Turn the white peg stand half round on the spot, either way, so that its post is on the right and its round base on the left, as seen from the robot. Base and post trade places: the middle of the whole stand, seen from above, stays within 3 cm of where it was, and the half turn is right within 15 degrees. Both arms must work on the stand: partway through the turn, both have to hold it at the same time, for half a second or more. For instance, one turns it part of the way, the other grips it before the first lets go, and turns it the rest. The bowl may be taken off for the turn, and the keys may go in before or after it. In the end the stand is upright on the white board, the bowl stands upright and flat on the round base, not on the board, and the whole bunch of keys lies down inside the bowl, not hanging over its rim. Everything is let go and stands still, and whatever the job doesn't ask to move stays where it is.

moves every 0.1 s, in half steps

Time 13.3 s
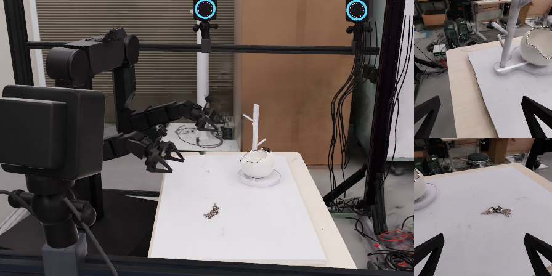C520 R472670638586538467465499406099e359680668 L513671749587537468466500406099e407680799

R507504495503506503500 L506486498500506500500
R513506495508512505500 L511474494501514502500
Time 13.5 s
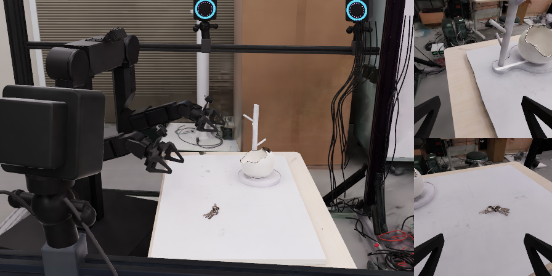C520 R472671637585540465463499407099e360680669 L512671747585539465463499407099e408680800

R536512487517526511486 L530434489500530500483
R551520483525536516486 L549396493502540495483
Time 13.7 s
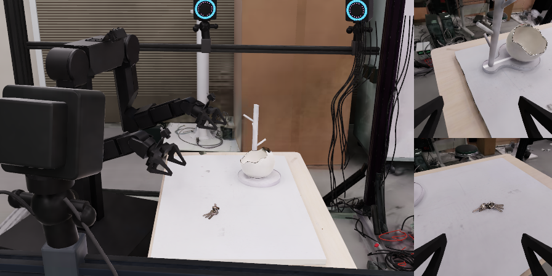C520 R474672634578547458452501412089e367681672 L514666745578541453450496413086e415678804

R567522484531540516480 L564372496505544490476
R565526479532544518489 L562378490504550494486
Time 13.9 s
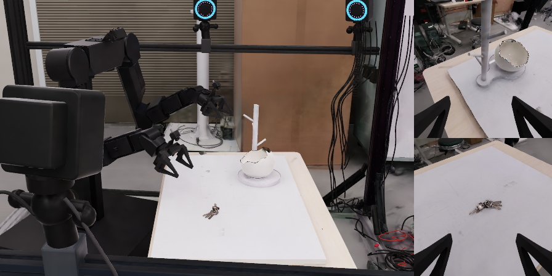C520 R480674631567555451438506422076e380681676 L519653742569539439435497424070e430672810

R562532477534546522482e631478503 L572408482506550498483
R561536482534544522489e626466484 L582428474506550500492
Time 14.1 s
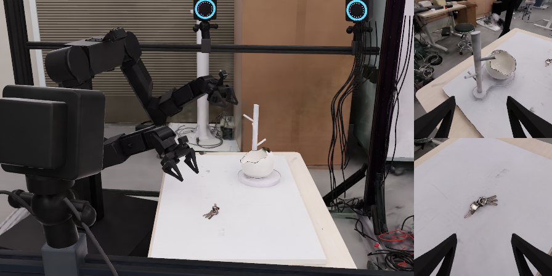C520 R484677628553566447424510436064e393678677 L525642739557538427421500439060e444665814

R561532482526540525481 L586460456506548504491
R555534488530542525488 L591480452508544505500
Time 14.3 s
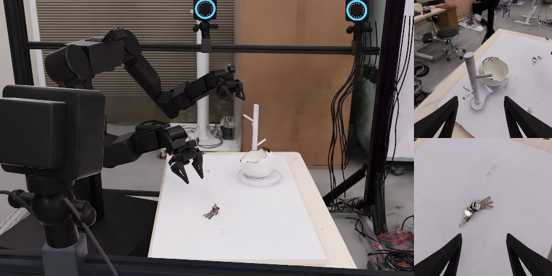C520 R489678624539574445414508450051e405674675 L532637733542538418411502455054e457656814

R567554492534540524491 L580500458505536509495
R573566480532540523500e622422462 L572506470505528509500
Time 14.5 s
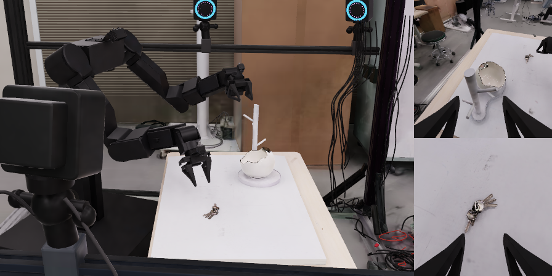C520 R495682623527581448407508465047e417668674 L538635728530540413405502468051e468648811

R557572481528534524500e599424449 L550510484503518509500
R539566486522524524500 L535514491503508508500
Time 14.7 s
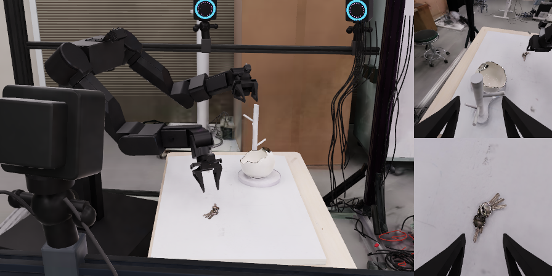C520 R501687620516586452403505476046e427660670 L543636727525541412404501473051e472644809

R518554491517516517500 L515506495
R506540500513510512500 L505506496
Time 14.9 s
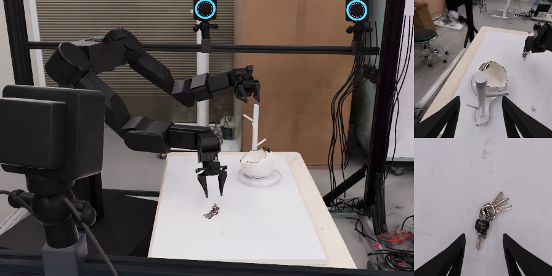C520 R503691619510589456402502481046e432655668 L544637727524542412404500473051e473642808

R501520502506506506500
R499512503506502504500e505492485 L499500496
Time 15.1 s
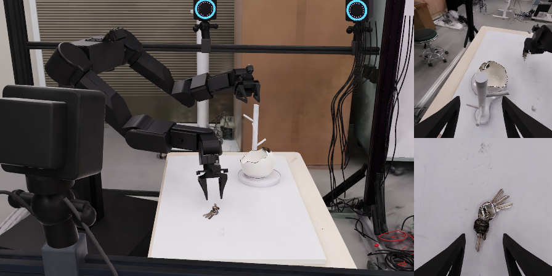C520 R503694620508590458402500483046e433654667 L544637727524542412404500473051e474642808

Re502496487 L499500496
R499496492 L499500496
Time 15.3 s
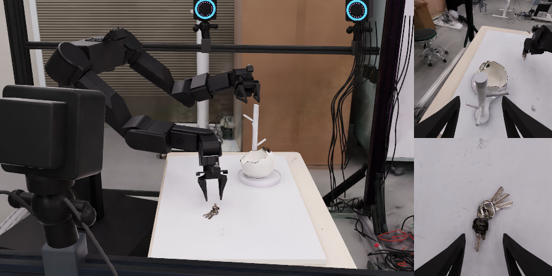C520 R503694620507591459401500483046e433654666 L544637727524542412404500473051e474642808

R501494497
R503496501
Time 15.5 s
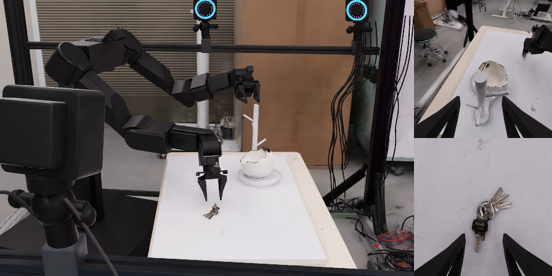C520 R503694620507591459401500483046e433654666 L544637727524542412404499474051e474642808

R504496501
R502496499
